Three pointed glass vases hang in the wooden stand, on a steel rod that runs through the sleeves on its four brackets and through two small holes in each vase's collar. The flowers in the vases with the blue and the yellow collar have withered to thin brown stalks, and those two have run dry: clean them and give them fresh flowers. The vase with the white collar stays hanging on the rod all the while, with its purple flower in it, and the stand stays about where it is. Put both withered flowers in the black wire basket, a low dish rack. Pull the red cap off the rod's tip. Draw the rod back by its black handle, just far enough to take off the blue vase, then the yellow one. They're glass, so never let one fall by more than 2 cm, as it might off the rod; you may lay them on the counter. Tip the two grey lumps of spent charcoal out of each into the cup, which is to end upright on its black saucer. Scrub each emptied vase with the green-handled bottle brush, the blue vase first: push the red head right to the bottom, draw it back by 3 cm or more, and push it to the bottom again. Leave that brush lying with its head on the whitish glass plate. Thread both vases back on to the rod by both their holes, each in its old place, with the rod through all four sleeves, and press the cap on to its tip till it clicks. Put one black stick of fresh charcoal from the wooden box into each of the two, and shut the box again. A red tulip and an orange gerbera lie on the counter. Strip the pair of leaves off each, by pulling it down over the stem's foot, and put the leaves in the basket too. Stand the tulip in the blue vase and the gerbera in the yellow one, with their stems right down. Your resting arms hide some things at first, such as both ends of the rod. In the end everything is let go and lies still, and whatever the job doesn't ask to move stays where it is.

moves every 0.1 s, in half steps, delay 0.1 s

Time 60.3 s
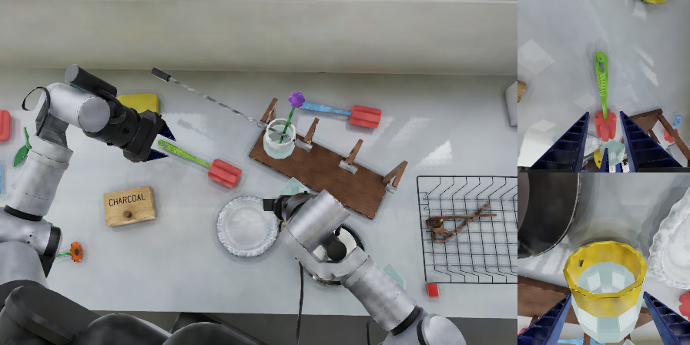C574 R524743297498595530400499498093e565667219 L447732327538592506545475586042e395672264

hold
R501476491
R501448485
R516424467
R532416446500498500500e572444477
R560440428500494500500e587436453
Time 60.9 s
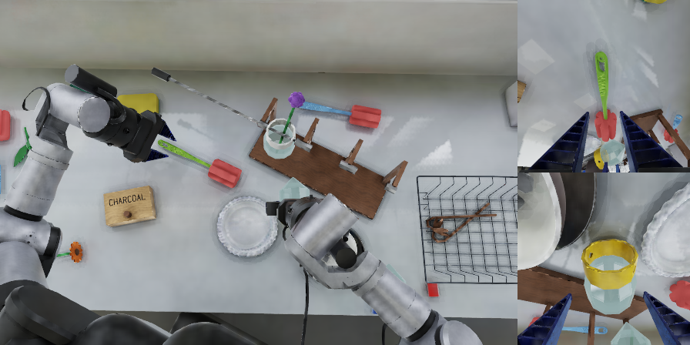C574 R527732291498596529400499499093e572663216 L447732327538592506545476586042e395672264

R578464420499490498500
R585480409497492499500
R580476413500492500500
R584480412e558430399 L511522501500500500494
R584484412498498501500e547424397 L522544501500498500494e513510502
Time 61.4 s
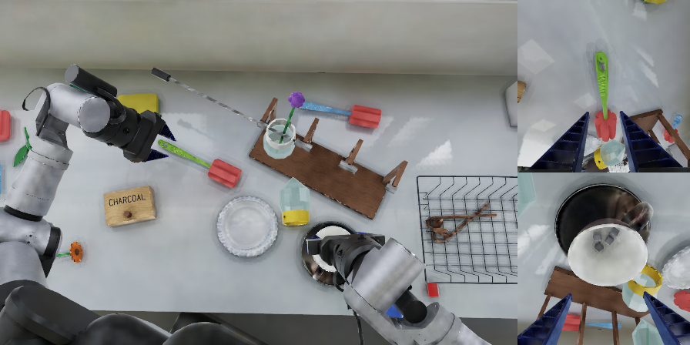C574 R548723270497596529400499493093e592648195 L447733327538592507545475586041e396672264

R585498409496504499500 L531558498498498501494
R586504411497510499500 L530560502
R582522412497518499500 L528552501
R579538416497528499500 L518540504
R557536434496524501500 L510522503502500499466
